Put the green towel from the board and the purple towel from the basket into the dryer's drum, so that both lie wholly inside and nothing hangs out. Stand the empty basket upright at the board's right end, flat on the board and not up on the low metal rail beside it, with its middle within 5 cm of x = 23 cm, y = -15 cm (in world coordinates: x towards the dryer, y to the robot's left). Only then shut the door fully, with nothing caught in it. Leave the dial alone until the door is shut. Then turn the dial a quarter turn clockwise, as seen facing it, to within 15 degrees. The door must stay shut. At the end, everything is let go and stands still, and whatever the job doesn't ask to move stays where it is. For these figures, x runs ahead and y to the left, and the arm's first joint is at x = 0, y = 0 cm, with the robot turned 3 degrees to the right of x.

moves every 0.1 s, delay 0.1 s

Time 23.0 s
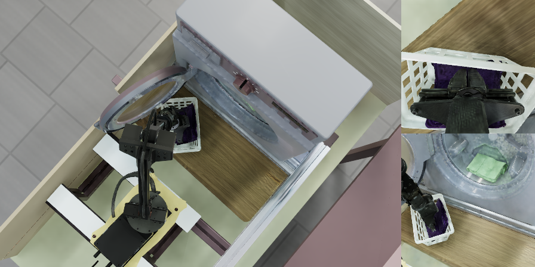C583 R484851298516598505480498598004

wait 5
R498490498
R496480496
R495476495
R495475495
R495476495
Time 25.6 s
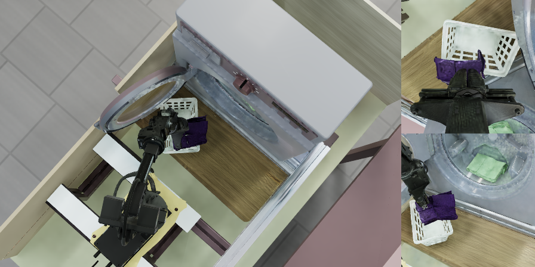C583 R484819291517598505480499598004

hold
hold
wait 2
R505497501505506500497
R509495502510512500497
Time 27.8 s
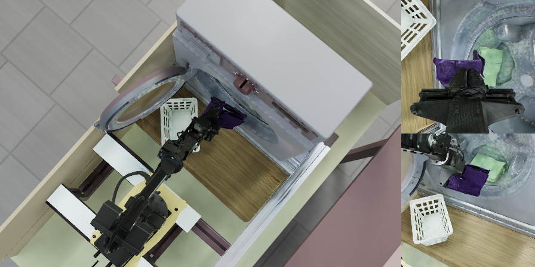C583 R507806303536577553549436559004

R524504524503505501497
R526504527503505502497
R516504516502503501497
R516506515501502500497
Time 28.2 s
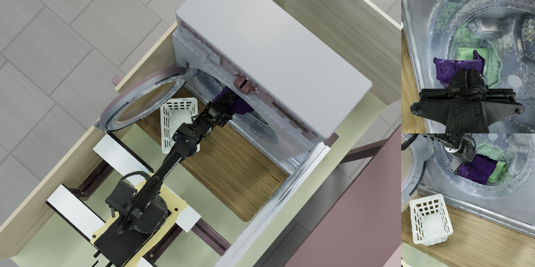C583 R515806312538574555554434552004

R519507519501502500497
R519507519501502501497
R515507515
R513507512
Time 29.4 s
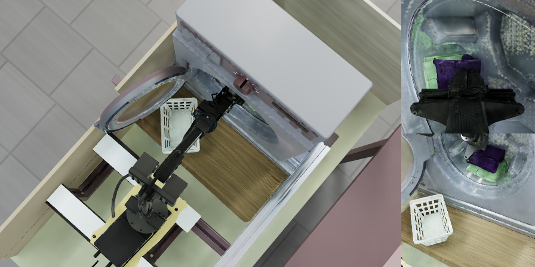C583 R527808325540573556556433548004

R505504503
R504505502
R504505503
R504505503
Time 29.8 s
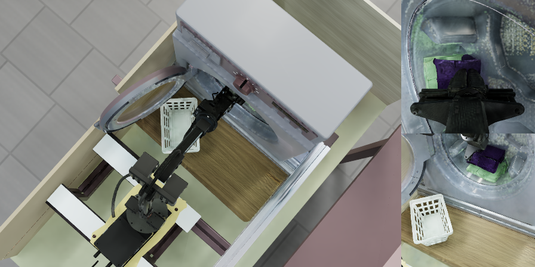C583 R527808326539573555557433548004

R504505503
R504505503
R504505503
R504505503
R504505503
R504505502
R504505503
R504505503
R504504502
R504504502500500499528
R504505503500500499528
R503504502500501500519
R502501501
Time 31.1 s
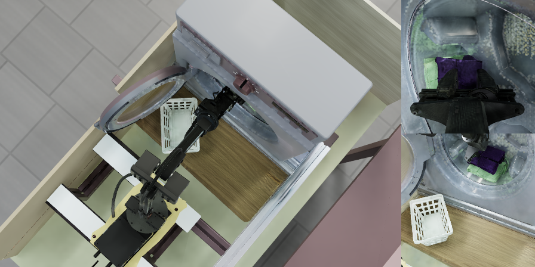C583 R527809326539574555557434549027

R503501502
R503501502
R502501501
R502500501
R502500502
R502500501
R502500501
R502500501
R502500501
R502500501
R502500501
R502500501
R502500501
R502500502
R502500501
R502500501
R495491493
R488481485
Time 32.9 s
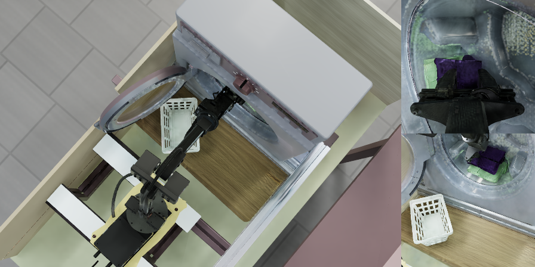C583 R527810326539574555557434549030

R480481477498497499500
R476482472495494498500
R476488473494494499500
R475492473493492499500
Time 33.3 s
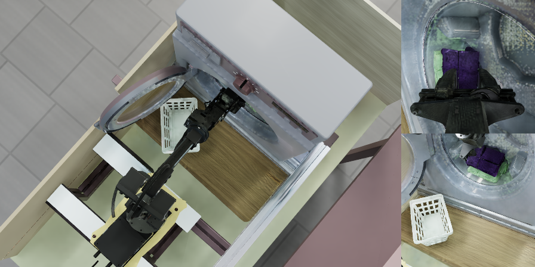C583 R522803320540573555554433551031

R473497471490489498500
R477499475491491499500
R477503476492491500500
R473508472490488500500
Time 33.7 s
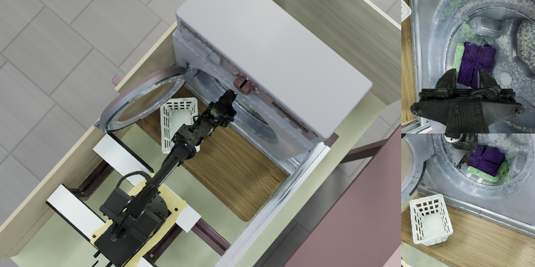C583 R515801309537577552545437563031

R477508476492491501500
R478512478493491502500
R475518475491488503500
R477517477492491503500
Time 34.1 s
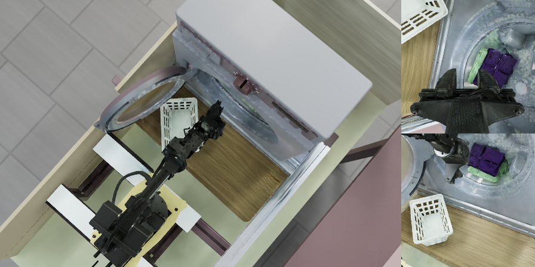C583 R507804301530582548533444576031

R478517477493491503500
R475520475492488504500
R478519477492490504500
R478519478492490504500
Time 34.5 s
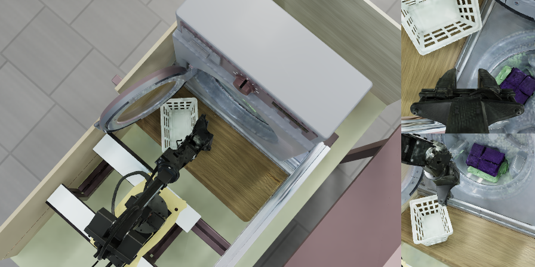C583 R499812292521588543521453586031

R476521476492488505500
R479518478493490505500
R483520482494492505500
R483523485495491505500
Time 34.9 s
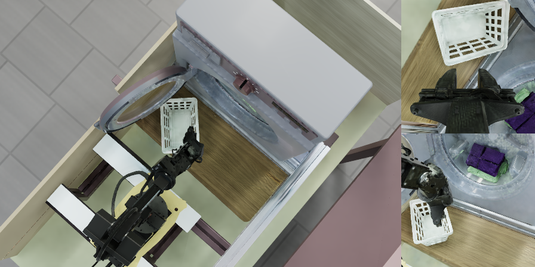C583 R492819284511592536509462592031

R485522486494493504500
R487519487494494504500
R488517492496495504500
R490516494496497504500
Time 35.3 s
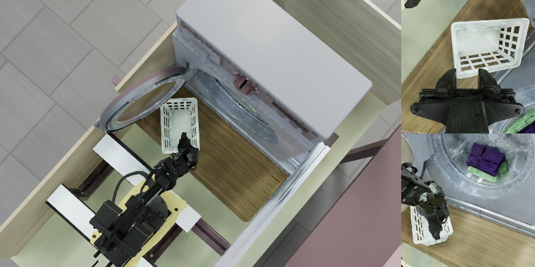C583 R488826281504594533499467594031

R491513494496497504500
R492510494497497503500
R492509495497497503500
R492509495497497503500
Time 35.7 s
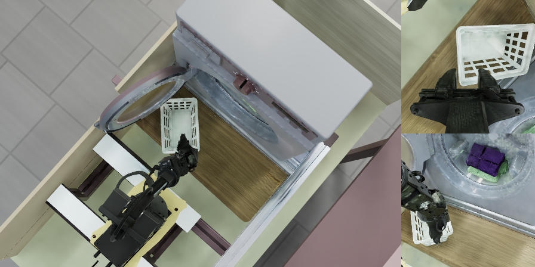C583 R487830280501595531498469595031

R492509495498497503500
R492508495498498503500
R492507495497499503500
R493504495498499502500
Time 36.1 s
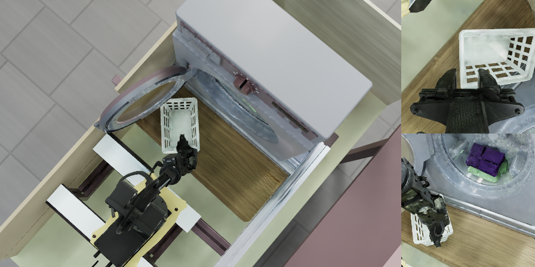C583 R486833280500595530496470595031

R494502496
R494501496
R494501496
R494501496
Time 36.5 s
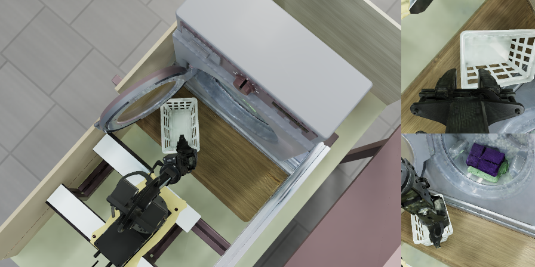C583 R486834280499596529496471596031

R496500498
R497500499
hold
hold
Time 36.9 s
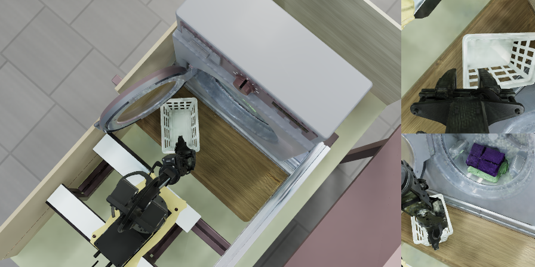C583 R485834279498596528496472596031

hold
R499507501500500501506
R500511503500499500506
R500513501
R500508501
R501507500
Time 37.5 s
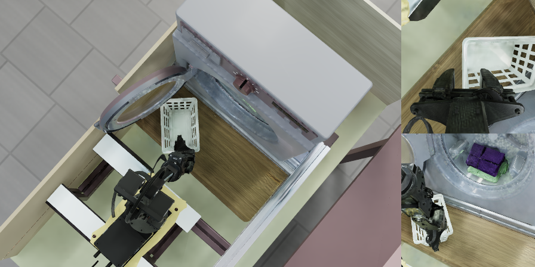C583 R484837280497596529495471596036

R502507501
R501507501
R501507501
R501507501
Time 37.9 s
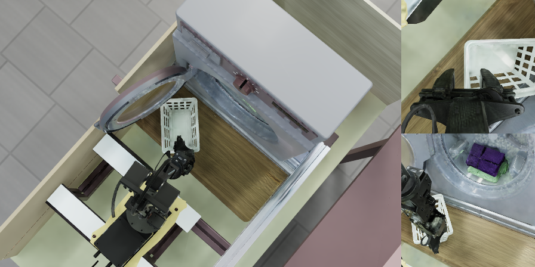C583 R484839280497596528495472596036

R501507502
R501504502
R501502501
R502501502
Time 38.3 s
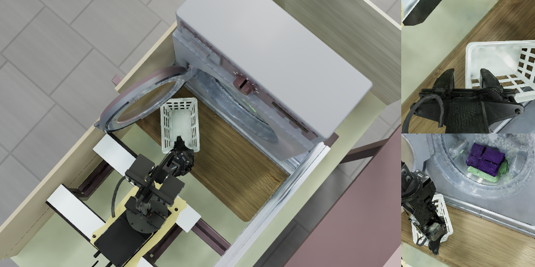C583 R484842280497596527495473596036

R502501502
R502500501
R502500502
hold
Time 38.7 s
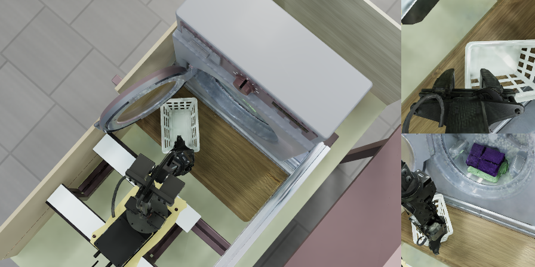C583 R484842280497596527495472596036

hold
hold
hold
R500500500500500500464
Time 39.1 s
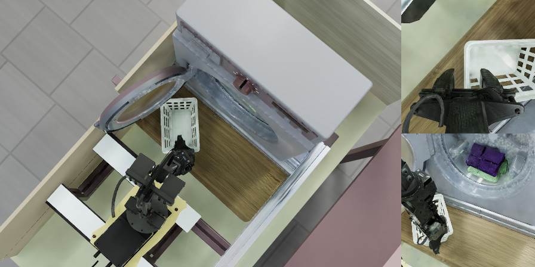C583 R484842280497596528495472596036

R500500500500501500464
R500500499500500500479
R500500499500500500494
R500500500500500500494
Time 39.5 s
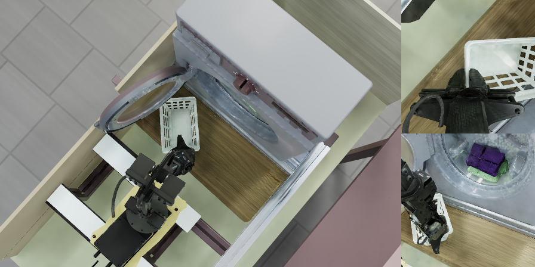C583 R484842280497596528496472596007

R500500500500500500494
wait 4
R502491498
R503489497
R509481496
R507486497
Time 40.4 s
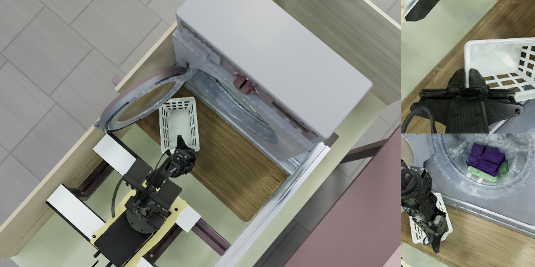C583 R484840280496596526494473596007

R505492500
R501497500
R500498500
R500498501
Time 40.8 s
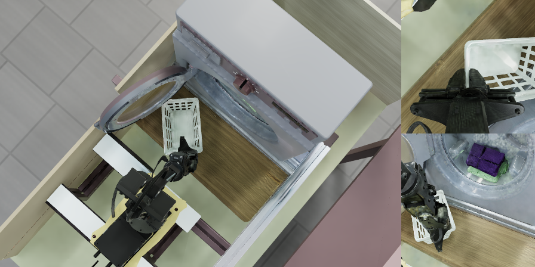C583 R486837279498596526495474596007

R500498501
R500498500
hold
hold
hold
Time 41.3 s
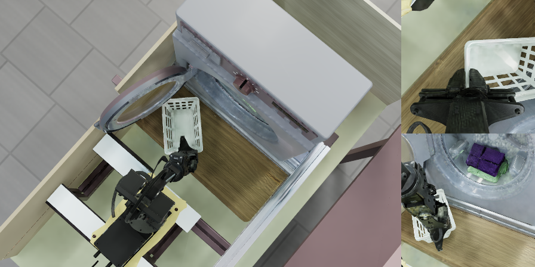C583 R486837279498596527495473596007

hold
R508499490500506501494
R517497481500512500494
R523497475499517499494
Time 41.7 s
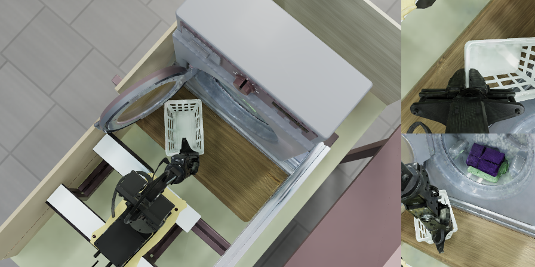C583 R488836277498596527500473596007

R525497473500520500494
R516498483500513500494
R517499483500513500494
R521499478500516500494
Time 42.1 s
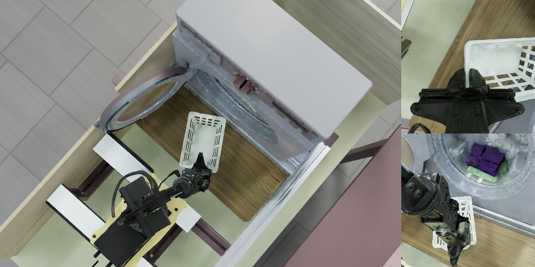C583 R496835268504596526521473594007

R527500473500519499494
R528500473500518499494
R521500481500513500494
R518504483500511501494
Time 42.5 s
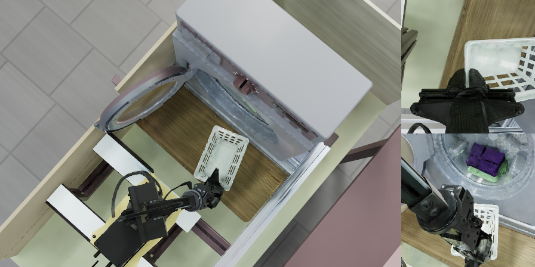C583 R505835259512596525540473587007

R520505482500510501494
R520505482500509500494
R516504485500508500494
R509503491500505501494
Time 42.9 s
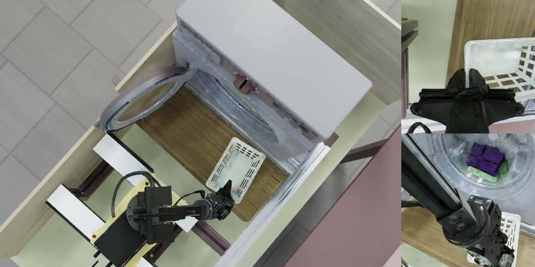C583 R512836252514596523551473581007

R507506495
R506510497500501501494
R506510497
R505509496500502500494
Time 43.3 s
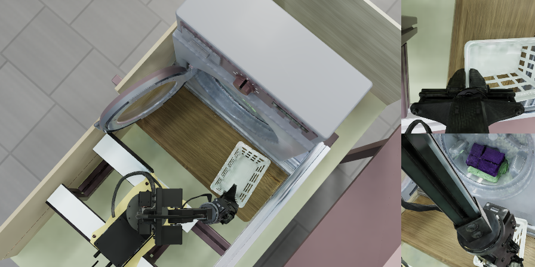C583 R515838251514596524554473580007

R506508496
R505507496
R505507497
R505507497499502500494
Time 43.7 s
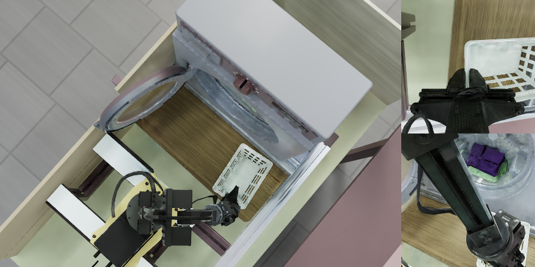C583 R516840250514596524555472579007

R504505497
R502503498
R502503499
R502502499
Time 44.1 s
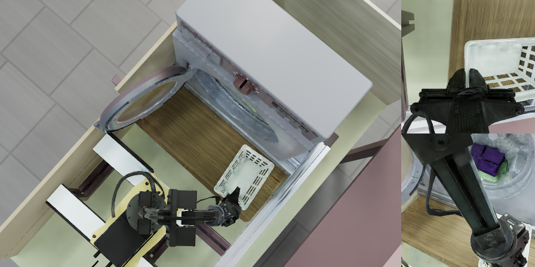C583 R517841249515596524556472578007

R502502498
R502502499
R501502499
hold
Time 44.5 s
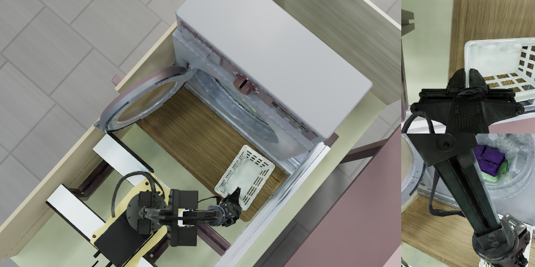C583 R517842249515596523556473578007

hold
hold
R501500500500500500524
R500500500500500500524
R500500500500500500518
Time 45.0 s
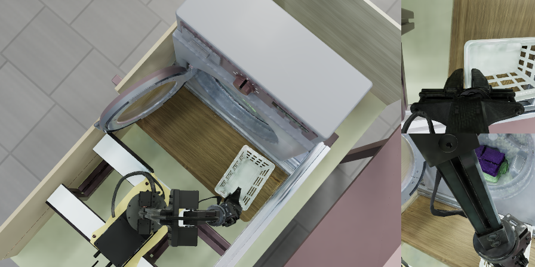C583 R517842249515596523556473578020

hold
hold
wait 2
R498488498
R496476495
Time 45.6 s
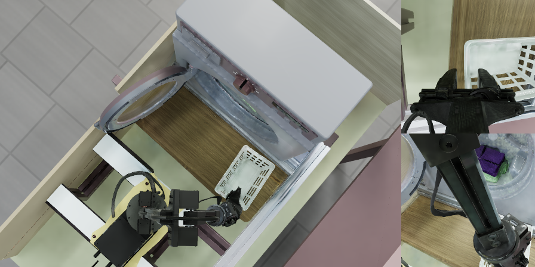C583 R517842249515596523556473578030

R495462500
R492455505
R491459509
R492467512
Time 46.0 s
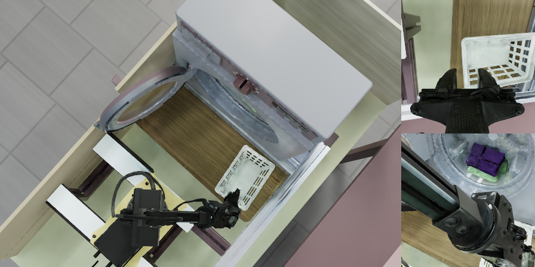C583 R515827249514596523559473576030

R495482509
R498493504
R498498501
R498499501
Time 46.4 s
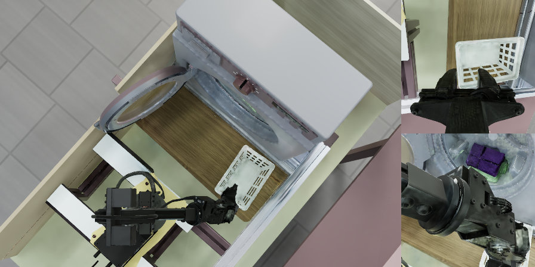C583 R514821251516596523558472577030

R498499501
R499498501
R498499501
hold
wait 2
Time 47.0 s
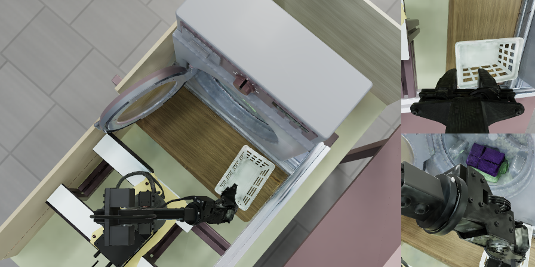C583 R513821251516596523557472577030

R492490507499495500470
R485480513498490500470
R480470519497485499484
R477465522497482498500
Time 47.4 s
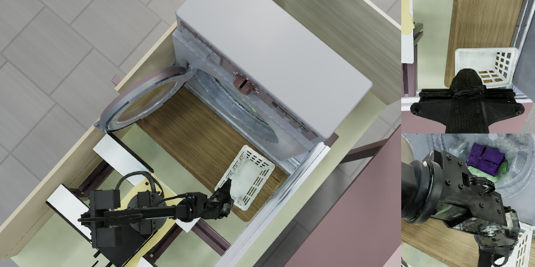C583 R510817253513597523552474581000

R478463524498480497500
R481464523498480496500
R481466522498479496500
R480468521499479497500
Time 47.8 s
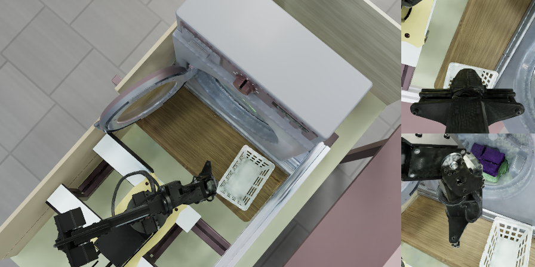C583 R498802262507598520527479594000

R481469521499480497500
R481469520498480497500
R480469520499479497500
R480470520499479498500
